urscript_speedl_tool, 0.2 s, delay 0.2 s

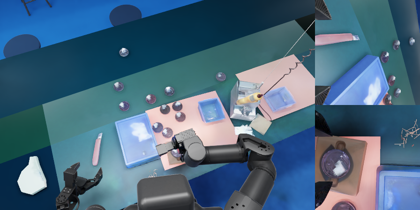R 116 1158 283, 0 100 -1, -34 1 94, 81. L -314 1092 199, 22 58 78, 97 -5 -23, 108. Camera 1239, 0 90 43, 100 0 0

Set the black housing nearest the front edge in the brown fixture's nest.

speedl(in_tool([-0.001, 0.002, -0.006, 0.00, 0.00, 0.00]), a=5) # right
rq_move(63) # right
speedl(in_tool([0.000, 0.000, 0.000, 0.00, 0.00, 0.00]), a=5) # left
rq_move(0) # left
